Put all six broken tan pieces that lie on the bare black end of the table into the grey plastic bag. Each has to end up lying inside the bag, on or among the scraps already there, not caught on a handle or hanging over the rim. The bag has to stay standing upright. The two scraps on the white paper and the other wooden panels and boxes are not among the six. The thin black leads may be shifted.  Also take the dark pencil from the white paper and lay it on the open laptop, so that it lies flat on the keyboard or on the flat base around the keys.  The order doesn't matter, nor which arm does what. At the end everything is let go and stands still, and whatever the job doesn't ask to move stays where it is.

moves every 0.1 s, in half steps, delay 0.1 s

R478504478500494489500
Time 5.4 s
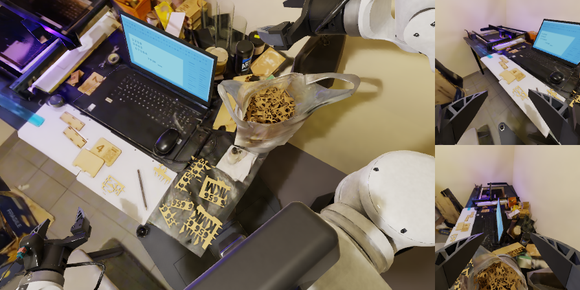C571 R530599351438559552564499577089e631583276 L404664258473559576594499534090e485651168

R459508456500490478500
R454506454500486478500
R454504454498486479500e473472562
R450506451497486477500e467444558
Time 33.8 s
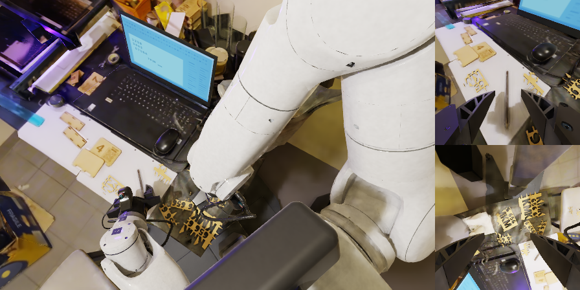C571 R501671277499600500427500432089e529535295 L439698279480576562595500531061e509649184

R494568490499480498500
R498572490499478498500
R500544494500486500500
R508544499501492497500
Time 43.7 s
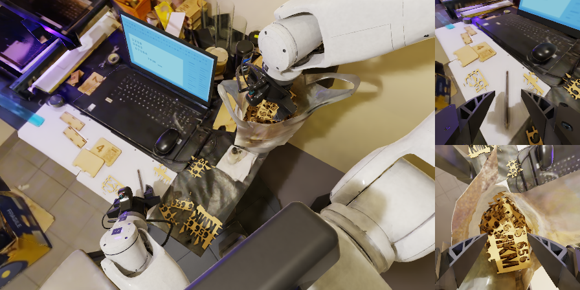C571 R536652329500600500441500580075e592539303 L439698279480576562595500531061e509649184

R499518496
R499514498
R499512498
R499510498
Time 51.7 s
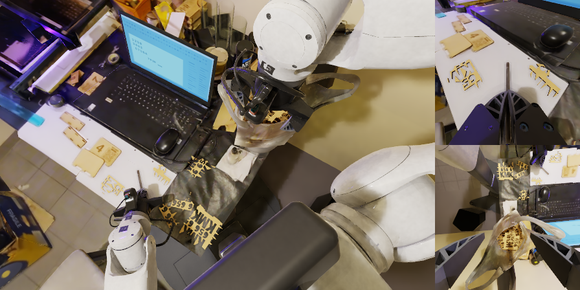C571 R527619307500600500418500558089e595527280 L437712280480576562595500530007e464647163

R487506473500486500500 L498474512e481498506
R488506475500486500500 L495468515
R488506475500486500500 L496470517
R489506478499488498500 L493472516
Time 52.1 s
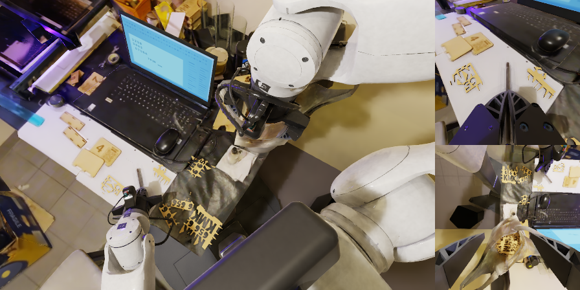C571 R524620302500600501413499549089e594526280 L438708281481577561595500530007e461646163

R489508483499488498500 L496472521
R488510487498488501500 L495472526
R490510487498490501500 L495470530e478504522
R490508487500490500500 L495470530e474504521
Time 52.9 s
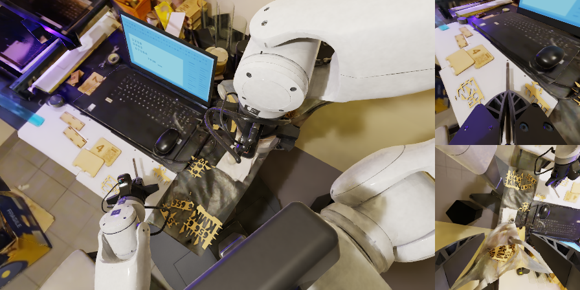C571 R519623296500600500407500536089e589525282 L436701289480577560595500530007e458648170

R489510489500490500500 L496478532e471500525
R490512491499490498500 L492484533
R491514493499490498500 L493488535
R489512494500490500500 L494488535
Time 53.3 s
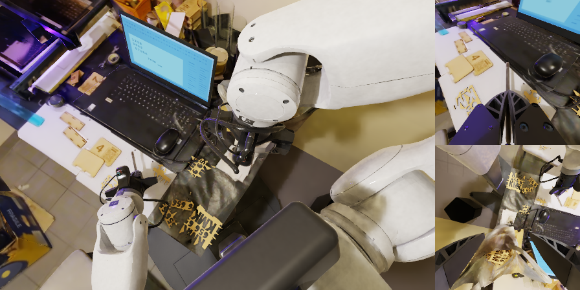C571 R517625294500600500404500529089e586524283 L435698294480577561595500530007e454649174

R488512492500488500500 L495488536e472498533
R490514491500488500500 L495488536e465496531
R490514491500490500500 L490486534
R491512493499490498500 L492486533
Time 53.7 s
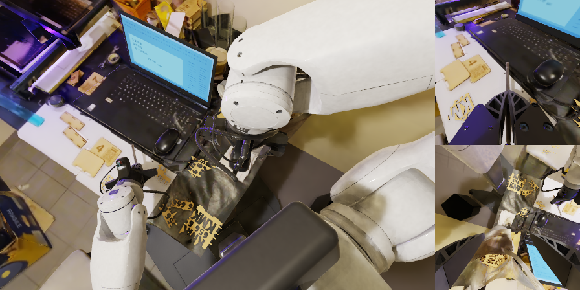C571 R514627292499600500402499522089e583524285 L435697300481577561595500530007e450649180

R491514495499490498500 L496490532
R488514496500490500500 L494492535e471492531
R488514496500490500500 L495492536e464488534
R488516496500490500500 L488490535
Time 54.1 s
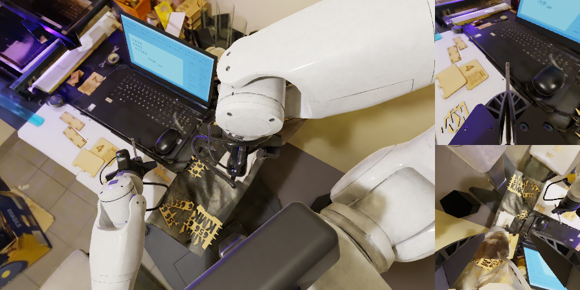C571 R512630291500600500401500515089e579523287 L434697305481577561595499530007e448649186

R488516498500490500500 L491490536
R488516498500490500500 L495492536
R488514496500490500500 L497492536e475490534
R488514496499490498500 L496490534e468484532
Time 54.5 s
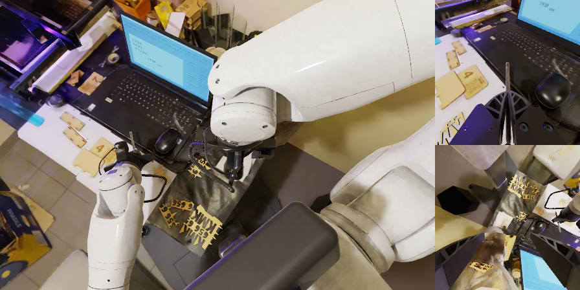C571 R510633290500600500400500508089e574523289 L433697311481577561595500530007e445649192

R488516498499490498500 L489488532
R487516499500490500500 L490490534
R487516499500490500500 L495492536
R487518499500490500500 L498492538e479486534
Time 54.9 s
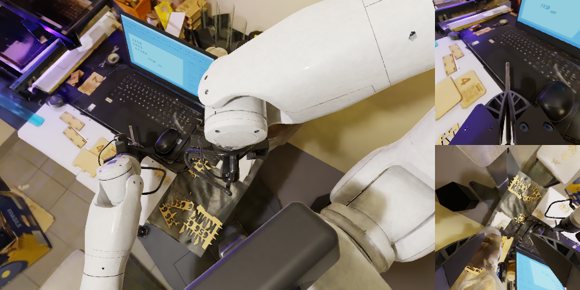C571 R507636290500600500400500501089e570523291 L431697317480577561595500530007e441647197

R487518501500490500500 L498490538e475482534
R489518500500490500500 L490488534
R487518499498490501500 L491488536
R488516498497490499500 L499492535
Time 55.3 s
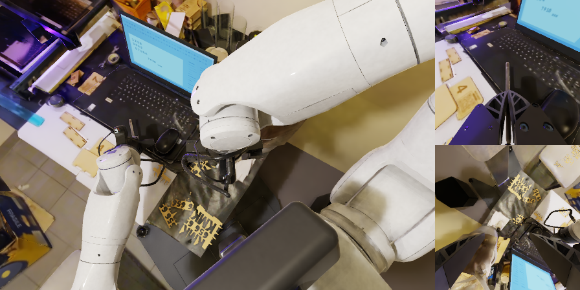C571 R505640290500600500400500494089e565524292 L431697323480577561595501530007e438645203

R489516500499490498500e471500499 L499492535e485484532
R487518501500490500500e470500499 L497490536e481480533
R488518503502492499500 L488488535
R487518501500492500500 L491490536
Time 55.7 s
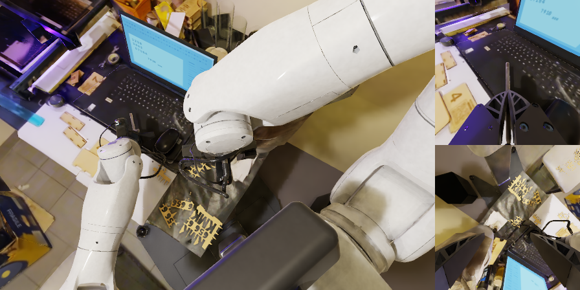C571 R502644290500600500401500486089e559524293 L430697328480577561595500530007e436643209

R487518499500490500500 L500490537
R488518498499490498500 L500490537
R487518499500490500500 L498490538e490482534
R487518501500490500500 L500490537e487480533
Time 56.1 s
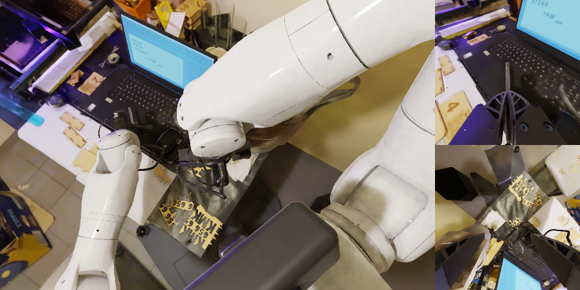C571 R500647290500600500402500480089e554525295 L429697334481577561595500530007e436641215

R488518498500490500500 L494496533
R485520500500488500500 L497506529
R485522500499488498500 L500512528
R485522500499488498500 L500512528
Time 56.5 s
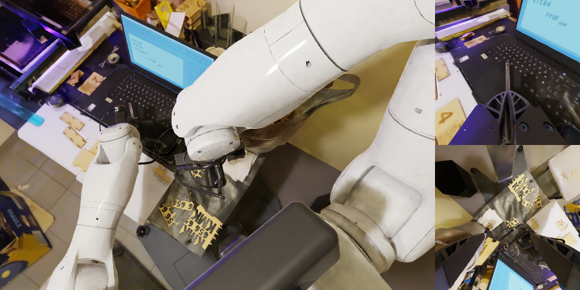C571 R497651290500600500404500472089e549527296 L428699339480577561595500531007e435639220

R485522500500488500500 L500510528
R485520500500488500500 L499510529
R488518498500490500500 L500508526
R487520499498490501500 L502506516
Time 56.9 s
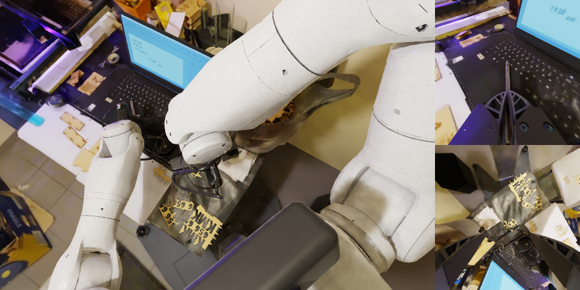C571 R494655289500600501407500464089e544529297 L427703343480577561595500531007e437638225

R485522500500488500500 L504506509
R483524500500488500500 L503506507
R483526500499488498500 L503506507
R485526500499488498500 L503506507
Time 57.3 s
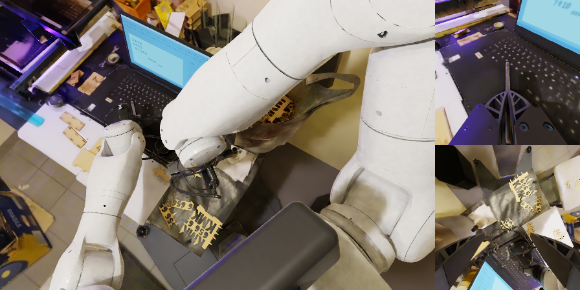C571 R491660289500600500410500456089e538532299 L427705344480577561595500531007e438638226

R485524500500486500500 L503508507
R487526501500488500500 L505502507
R489528504500490500500 L504498505
R491528504499492498500 L504498505
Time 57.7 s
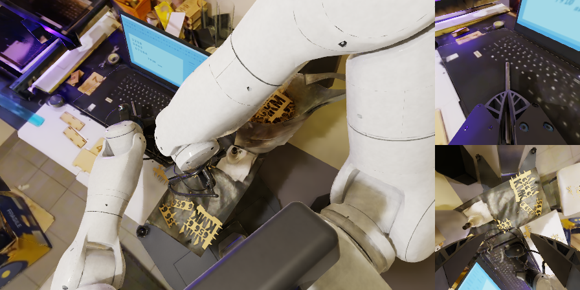C571 R488665289500600500415500448089e533535299 L427707345480576561595500531007e438638227

R491528504499492498500e471514497 L504498505
R489528504500490500500e472514494 L506498504
R491528506502490499500 L505498502
R491528504500490500500 L503498503
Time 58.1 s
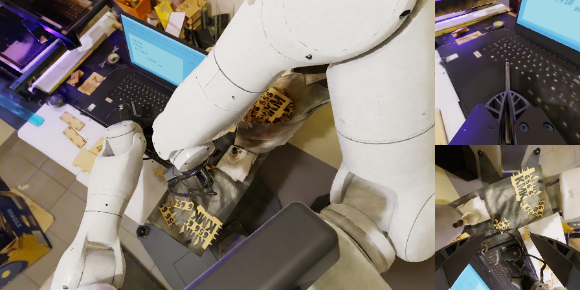C571 R485670290500600500418500442089e528539299 L427707345480576561595500531007e438638227

R493522503500492500500 L503498503
R498522505
R499526507499496498500
R499530509
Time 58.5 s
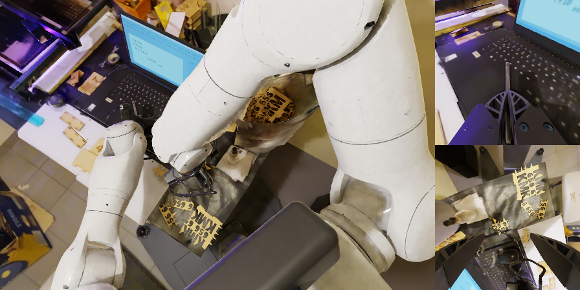C571 R484675290500600500421500438089e524542300 L428706345480576561595500530007e438638227

R499530509500498500500
R497530510500496500500
R498530512
R499530509500496500500
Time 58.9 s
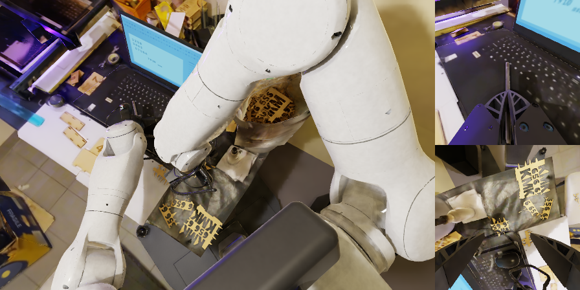C571 R483681292500600500423500436089e521546302 L428706345480576562595500530007e438638227

R501528508
R502528510
R503528512
R504528511e484518498
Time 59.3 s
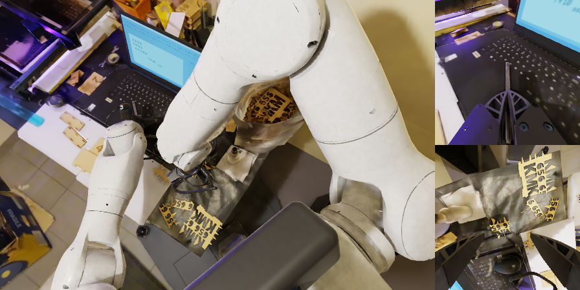C571 R483686293500600500424499435089e518551303 L428706345480576562595500530007e438638227

R504528511e484518498
R505528513
R505530513
R504530511
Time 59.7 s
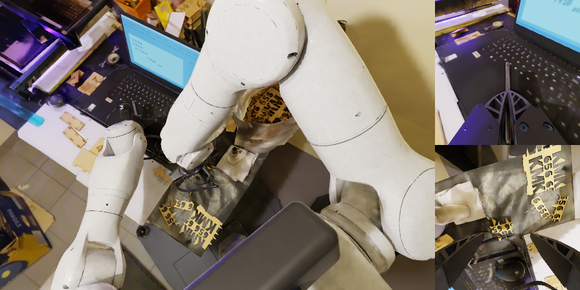C571 R484692295500600500424499435089e516554303 L428706345480576562595500530007e438638227

R504528511
R501516508
R501514508
R501518508
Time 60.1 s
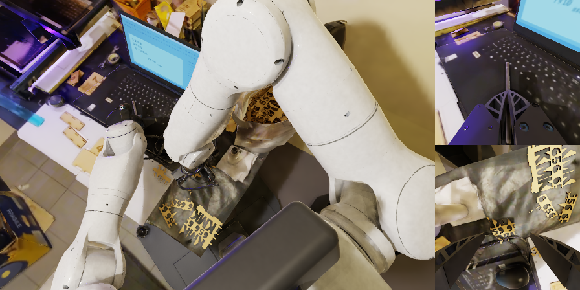C571 R485696297500600500424500435089e514558304 L428706345480576562595500530007e438638227

R506520509
R503518507
R503518507
R503516507
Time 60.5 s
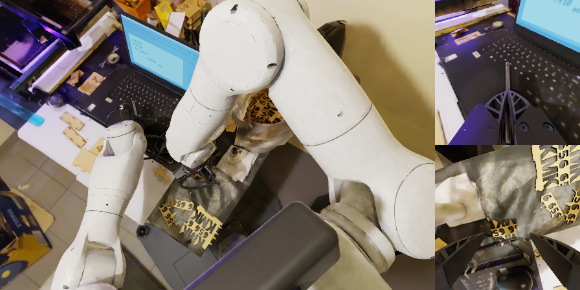C571 R485700298500600500424500435089e513561305 L428706345480576562595500530007e438638227

R503514507
R500512506
R500512506
R502512506
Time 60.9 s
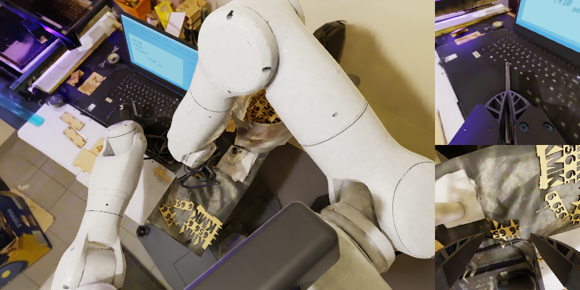C571 R485702298500600500424500435089e513563306 L428706345480576562595500530007e438638227

R502512506
R502510506
R500510506
R502510506
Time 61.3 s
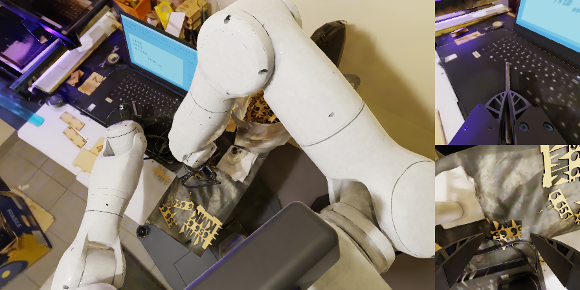C571 R486704299500600500424500435089e512565306 L428706345480576562595500530007e438638227

R502510506
R502512506
R500512506
R502510506
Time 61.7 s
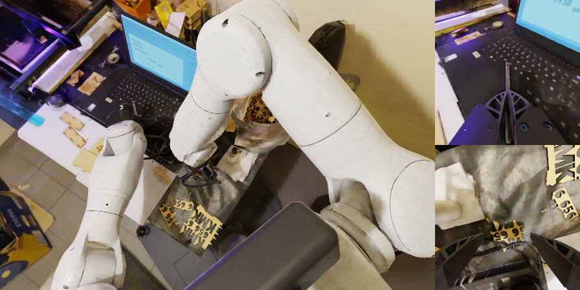C571 R486706300500600500424500435089e512566307 L428706345480576562595500530007e438638227

R501506504
R501504504
R499502503
R501502502
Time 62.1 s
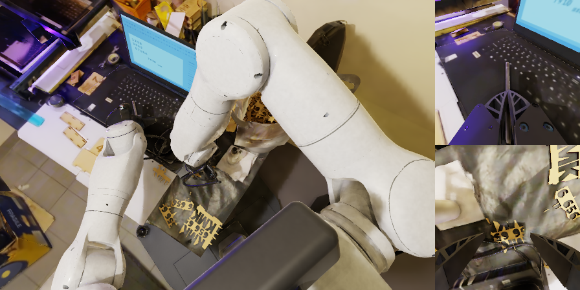C571 R486707300500600500424500435089e512568307 L428706345480576562595500530007e438638227

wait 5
R499508503
R499516503
R500514500
R499512498
R500510500
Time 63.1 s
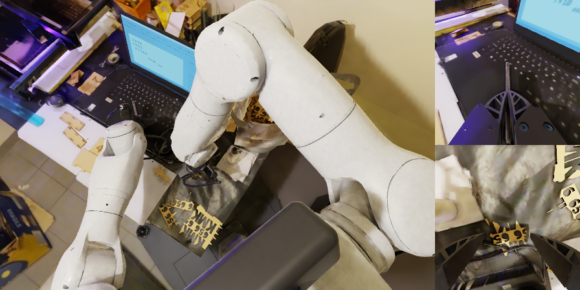C571 R486710301500600500424500435089e511570307 L428706345480576562595500530007e438638227

R500512500
R500508500
R499506498e490504491
R500506500e490504491
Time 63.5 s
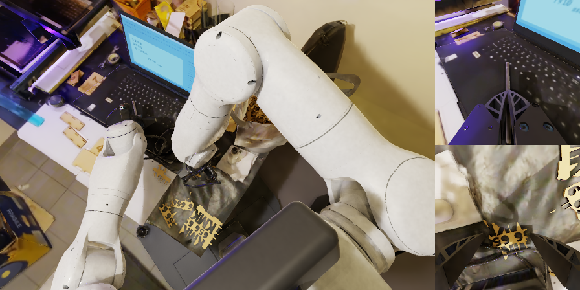C571 R486712301500600500424500435089e511572307 L428706345480576562595500530007e438638227

R500506500
R500504500
hold
hold
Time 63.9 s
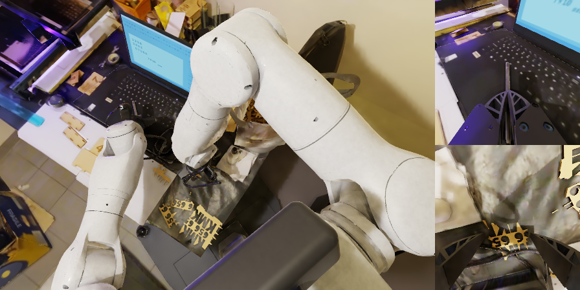C571 R486712301500600500424500435089e510572306 L428706345480576562595500530007e438638227

R499502498500500500470
R499502498500500500470
R500502496500500500482
R500502496500500500486
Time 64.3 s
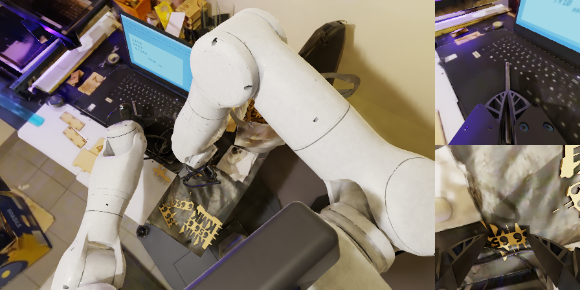C571 R486712301500600500424500435074e510572306 L428706345480576562595500530007e438638227

R500502496500500500486
R500502496500500500486
R500502496
R500502496
R500502496
R500502496
R500502496
R500502496
R500502496
R500502496
R503496486 L500500500500500500526
R503492475 L500500500500500500526
R503488471 L500500500500500500519
R502488473
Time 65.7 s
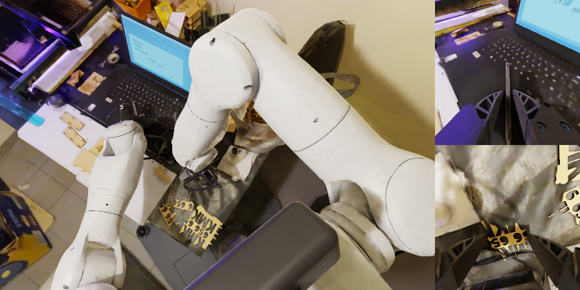C571 R486712298500600501424500435074e509571305 L428706345480576562595500530030e438638227

R504490473
R503490471
R503490471
R502490473
